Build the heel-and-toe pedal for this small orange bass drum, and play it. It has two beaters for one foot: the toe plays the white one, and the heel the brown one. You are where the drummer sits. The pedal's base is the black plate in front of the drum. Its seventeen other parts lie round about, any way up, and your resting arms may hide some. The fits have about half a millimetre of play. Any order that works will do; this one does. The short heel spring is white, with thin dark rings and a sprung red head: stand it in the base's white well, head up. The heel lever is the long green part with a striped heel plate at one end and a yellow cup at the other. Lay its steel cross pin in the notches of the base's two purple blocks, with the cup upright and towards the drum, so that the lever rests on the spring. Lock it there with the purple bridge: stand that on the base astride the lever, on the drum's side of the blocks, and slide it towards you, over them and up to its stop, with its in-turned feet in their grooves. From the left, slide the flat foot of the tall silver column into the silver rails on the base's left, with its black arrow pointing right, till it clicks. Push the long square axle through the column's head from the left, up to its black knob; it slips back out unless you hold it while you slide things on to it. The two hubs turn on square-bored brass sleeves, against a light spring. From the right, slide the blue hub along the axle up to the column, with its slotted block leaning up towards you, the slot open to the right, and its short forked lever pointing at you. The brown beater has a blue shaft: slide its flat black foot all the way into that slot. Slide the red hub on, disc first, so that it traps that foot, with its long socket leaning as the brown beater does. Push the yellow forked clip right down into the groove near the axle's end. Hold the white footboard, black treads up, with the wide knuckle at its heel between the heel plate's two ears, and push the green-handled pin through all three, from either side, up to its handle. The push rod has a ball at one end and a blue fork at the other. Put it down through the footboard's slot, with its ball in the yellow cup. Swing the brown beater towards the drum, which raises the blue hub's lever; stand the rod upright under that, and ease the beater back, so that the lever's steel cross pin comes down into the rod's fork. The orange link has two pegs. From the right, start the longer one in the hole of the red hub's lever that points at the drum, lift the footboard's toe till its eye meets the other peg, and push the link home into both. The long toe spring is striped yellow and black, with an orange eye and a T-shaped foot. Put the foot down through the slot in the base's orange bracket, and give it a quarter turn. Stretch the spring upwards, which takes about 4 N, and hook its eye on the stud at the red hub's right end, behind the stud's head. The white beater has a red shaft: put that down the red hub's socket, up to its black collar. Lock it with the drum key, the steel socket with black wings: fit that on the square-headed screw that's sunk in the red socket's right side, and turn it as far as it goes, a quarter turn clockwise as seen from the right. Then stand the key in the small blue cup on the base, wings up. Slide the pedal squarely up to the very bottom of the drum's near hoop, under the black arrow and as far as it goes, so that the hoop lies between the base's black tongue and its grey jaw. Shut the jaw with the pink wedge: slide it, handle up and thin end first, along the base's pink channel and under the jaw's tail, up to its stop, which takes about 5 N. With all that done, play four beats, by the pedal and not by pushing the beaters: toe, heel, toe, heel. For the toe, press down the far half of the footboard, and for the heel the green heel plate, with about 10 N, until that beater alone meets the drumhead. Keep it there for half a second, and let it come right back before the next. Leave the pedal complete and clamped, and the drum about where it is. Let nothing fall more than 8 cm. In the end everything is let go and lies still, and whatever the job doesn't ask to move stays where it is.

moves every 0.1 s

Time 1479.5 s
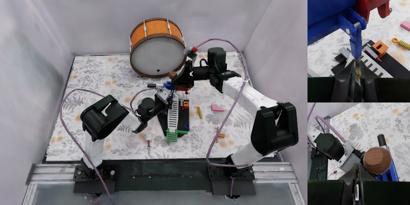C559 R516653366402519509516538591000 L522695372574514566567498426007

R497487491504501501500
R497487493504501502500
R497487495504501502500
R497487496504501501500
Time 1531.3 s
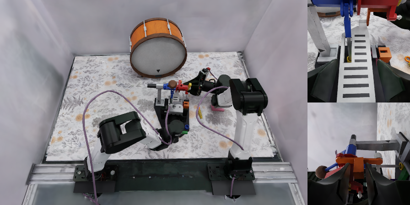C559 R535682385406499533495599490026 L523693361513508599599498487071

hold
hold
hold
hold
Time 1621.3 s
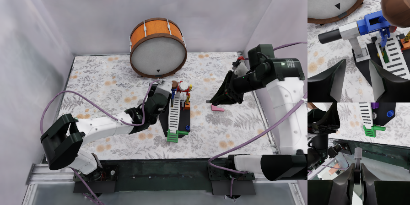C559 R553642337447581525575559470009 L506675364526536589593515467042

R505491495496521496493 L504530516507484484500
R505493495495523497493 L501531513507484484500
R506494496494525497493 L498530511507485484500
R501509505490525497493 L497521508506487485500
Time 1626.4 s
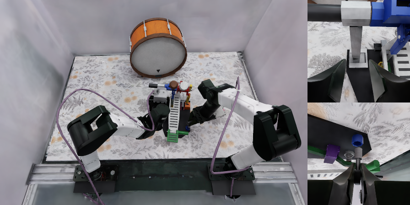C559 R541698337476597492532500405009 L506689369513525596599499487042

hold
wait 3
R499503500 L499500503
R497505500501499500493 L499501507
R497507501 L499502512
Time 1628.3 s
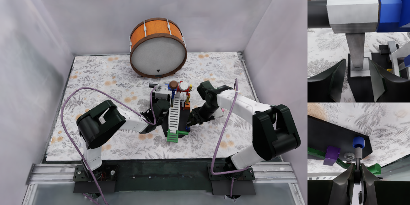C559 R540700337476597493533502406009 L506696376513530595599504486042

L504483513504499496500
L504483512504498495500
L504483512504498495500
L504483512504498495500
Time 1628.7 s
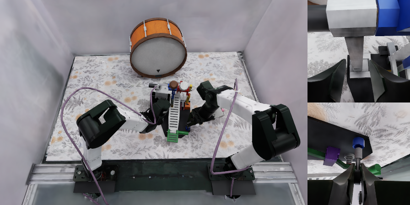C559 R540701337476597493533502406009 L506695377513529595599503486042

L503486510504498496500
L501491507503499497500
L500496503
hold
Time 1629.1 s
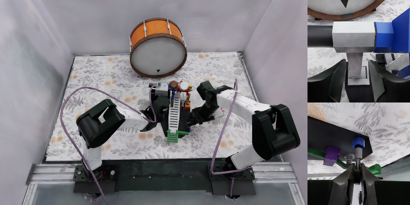C559 R540701337476597493533502406009 L507692379513525596599500487042

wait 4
R500501500
R500502500
R500504500
R500505500
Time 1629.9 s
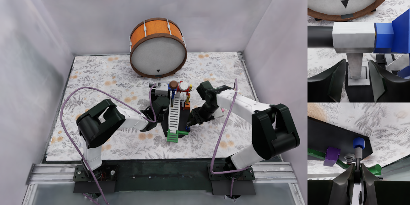C559 R540701337476597493533502406009 L507692379513525596599500487042

R500508500
R501509499
R500509500
R500509500
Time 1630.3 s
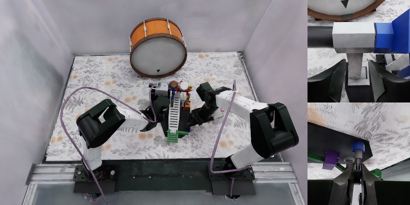C559 R540703337476597493533501406009 L507692379513525596599500487042

R500509500
R500508500
R500505500
R500503500
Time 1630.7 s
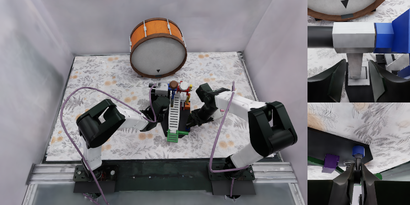C559 R540705337476597493533501406009 L507692379513525596599500487042

hold
hold
R500501500500499500515 L499501499499500501460
R500501500500499500515 L499501499499500501460
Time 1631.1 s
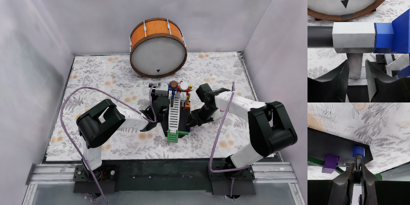C559 R540705337476597493533501406015 L507692379512525596599501487023

R500501500500499500513 L499501499499500501472
L502501499499501499482
L501501499499501499482
L501501499499501499482
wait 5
R502497500
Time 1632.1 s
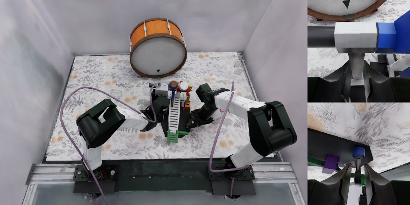C559 R540706337476597493533502406022 L506692379512525596599502487018

R503493501500501500500
R505485501
R506477502
R509467505501499500500
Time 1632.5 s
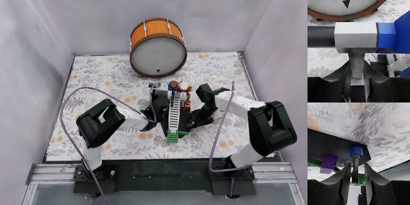C559 R541704336477597491534499406022 L506692379512525596599502487018

R510459508503497500500
R515454510504490499500
R519453509503484498500
R524462514503478496529 L498500501500498500490
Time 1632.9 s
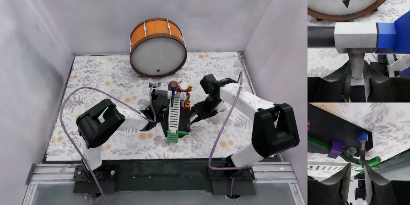C559 R543692341476597493542504409026 L506692379512526596599501487018

R527473517502475495529 L495500503501497500490
R530490521499472493521 L489500506501494500490
R531499524498471493500 L482500509501490500490
R532502528498470494500 L476500512501486500490
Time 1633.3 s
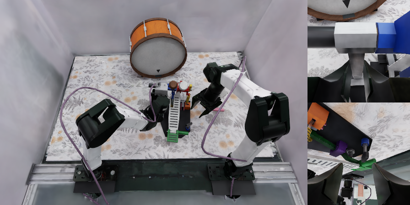C559 R550690350482598489563503422051 L506692379512526596599501487018

R533502529499469496500 L471500515500483501490
R536502529499469497500 L465500517501479501490
R538504528499469497500 L458500520501476501490
R540506526498469497500 L452500522502472501490
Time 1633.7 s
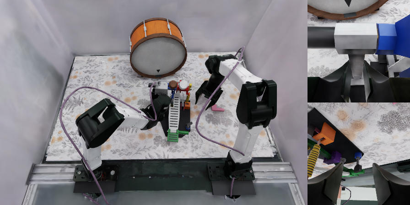C559 R559693361488598484582501442051 L506692380509528596600500490019

R541508524497469498500 L446500525502468501490
R531504515498477498500 L448500523503470502490
R533505513497477499500 L446500524504469502490
R535505514497476499500 L445500525505470503490
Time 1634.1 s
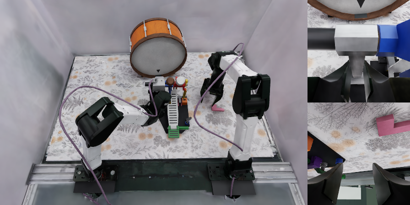C559 R567697367492598480593500463051 L501692383499530595600500501019

R529502514498481499500 L451500522505473503490
R531507513497481500500 L452499524505475503490
R533507510495480500500 L452499527505477503490
R530504510496482500500 L454499530505480503490
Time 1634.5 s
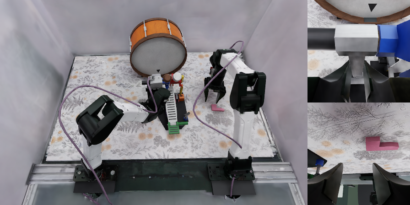C559 R573701371495597477598500479051 L498692386492530595600500508019

R527503508497486500500 L454499533505482503490
R518498500497491499500 L456499535505485503490
R512493499499495499500 L459499536505488503490
R508492500500497499500 L464499536505491504490
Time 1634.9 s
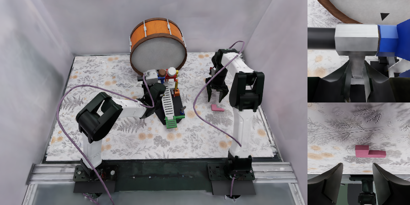C559 R578704373496597474600501490051 L491692394487530595599500514019

R508492500 L468499534505493503490
R507492500 L473499529505494503490
R506492500 L476498526504494503490
R505493500 L478499524504494503490
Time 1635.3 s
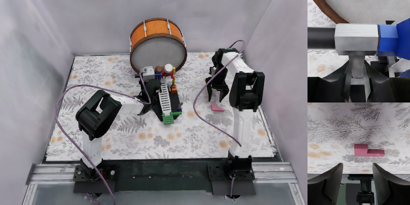C559 R579703373497597474600501492051 L488692399488529595599500513019

R504496500 L478499523504494503490
R503497499 L478499524505494503490
R502498500 L479499521505494503490
L478498522505494503490
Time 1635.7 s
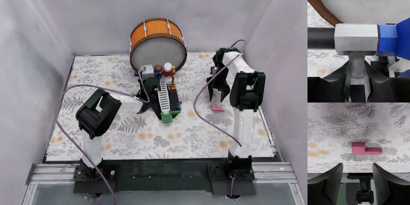C559 R580702373498596474600500491051 L487692401489529595599500511019

L478499522504494502490
L479499520504493502490
L479499518504493502490
L480499516504492502490
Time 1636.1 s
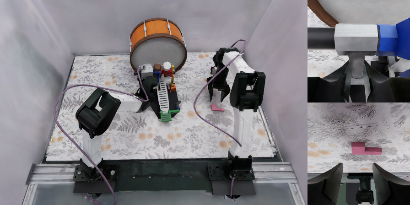C559 R580702373498596474600500491051 L487692403491529595600500510019

L481499515504492502490
L481499515504492502490
L481499515504492502490
L481499515504492502490
L481499515505492502490
R500501500 L481499515505492502490
R500503499 L481499515505492502490
R500506498 L481499515504492502490
R499509497 L481499515504492502490
R499509496 L481499515504492502490
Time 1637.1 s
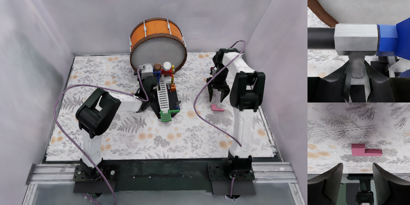C559 R580703373498596473600500491051 L487692403491529595600500510019

R499509496 L481499515504492502490
R499509498 L481499515504492502490
R499509497 L481499515504492502490
R499508497 L481499515504492502490
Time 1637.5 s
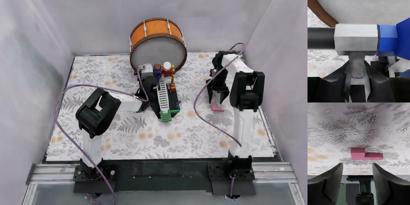C559 R580706372498596473600500491051 L487692403491529595600500510019

R499509497 L481499515505492502490
R499507498 L480499515504492502490
R499507498 L480499515504492502490
R499508498 L480499515504492502490
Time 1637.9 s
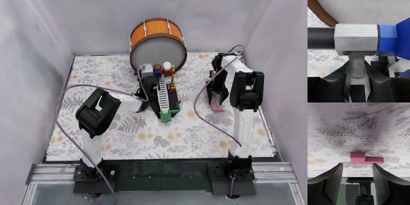C559 R580709371498596473600500491051 L487692403491529595600500510019

R499508497 L481499515504492502490
R499508497 L481499515505492502490
R499508497 L481499515504492502490
R499506497 L481499514504492502490
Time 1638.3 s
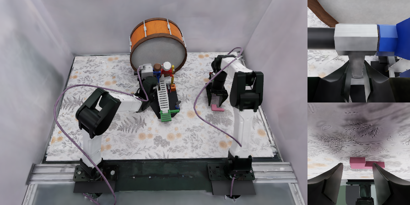C559 R580711371498596473600500491051 L487692403491529595600500510019

R499505497 L481499515504492502490
R499504498 L481499515504492502490
R499502498 L481499515504492502490
L481499515504492502490
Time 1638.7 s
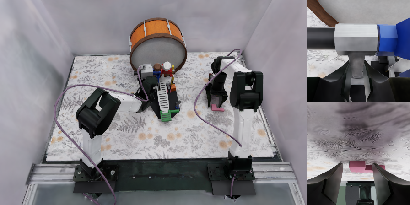C559 R580713370498596473600500491051 L487692403491529595600500510019

L481499515504492502490
R499499498 L481499514504492502490
R499499498 L481499514504492502490
R499498498 L481499515504492502490
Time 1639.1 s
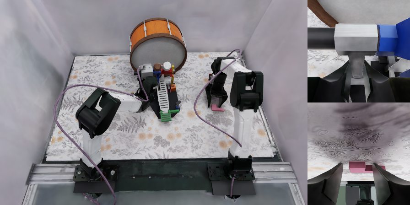C559 R580713370498596473600500491051 L487692403491529595600500510019

R499498500 L481499515504492502490
R499498501 L481499515505492502490
L481499515504492502490
L481499515504492502490
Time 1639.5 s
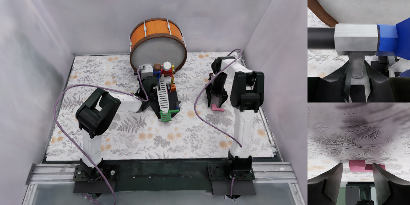C559 R580713370498597474600500492051 L487692403491529595600500510019

L481499515504492502490
L481499514504492502490
R499500500499500500460 L481499514504492502490
R499500500499500500460 L481499514504492502490
R499500500499500500461 L481499515504492502490
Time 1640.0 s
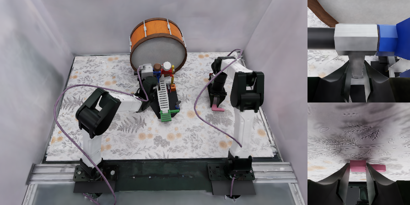C559 R580713370498597474600500491027 L487692403491529595600500510019

R499500500500500500475 L481499514504492502490
R499500500500500500475 L481499514504492502490
R499500500499500500475 L481499515504492502490
L481499515504492502490
L481499515504492502490
L481499514504492502490
